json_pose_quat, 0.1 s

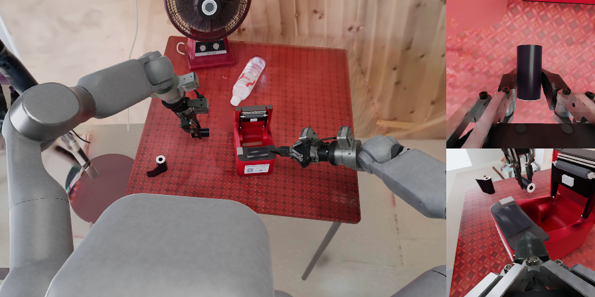R 548 -122 106, 21 86 -46, 97 -24 0, 0. L 622 110 52, 2 -34 -94, -98 -19 5, 29. Camera -14 -44 1021, 52 6 -85, 11 -99 0
{"right": {"position": [0.548, -0.122, 0.106], "rotation": [0.321, -0.672, -0.527, -0.410], "gripper": 0.000}, "left": {"position": [0.622, 0.110, 0.052], "rotation": [0.128, 0.762, -0.624, 0.119], "gripper": 0.029}}

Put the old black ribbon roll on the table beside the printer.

{"right": {"position": [0.546, -0.125, 0.100], "rotation": [0.318, -0.678, -0.526, -0.404]}, "left": {"position": [0.624, 0.115, 0.036], "rotation": [0.127, 0.762, -0.624, 0.118], "gripper": 0.000}}
